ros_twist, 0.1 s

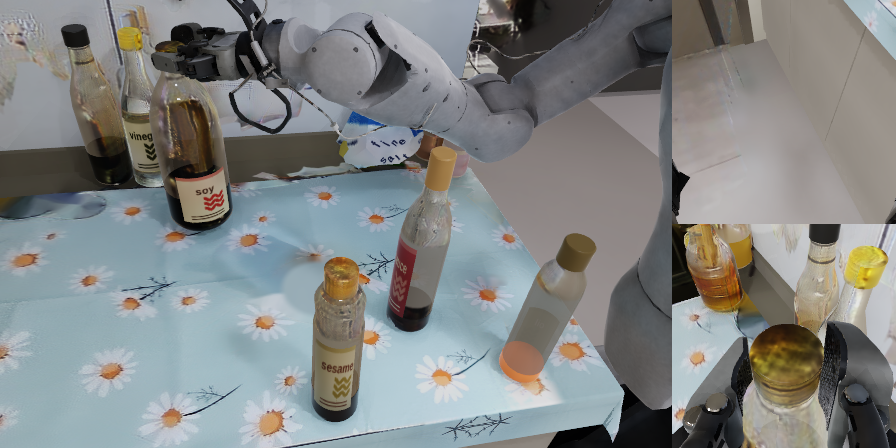R 697 -272 266, 86 -48 -17, -49 -87 0, 40. L 356 451 180, 90 -36 -25, -37 -93 2, 121. Camera 633 402 546, -19 -74 -65, -98 20 6

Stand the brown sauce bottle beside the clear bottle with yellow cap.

right_twist: {linear: {x: -0.043, y: -0.108, z: -0.017}, angular: {x: 0.01, y: 0.03, z: -0.55}}
right_gripper: {position: 0.000}
left_twist: {linear: {x: 0.000, y: 0.000, z: 0.000}, angular: {x: 0.00, y: 0.00, z: 0.00}}
left_gripper: {position: 0.121}
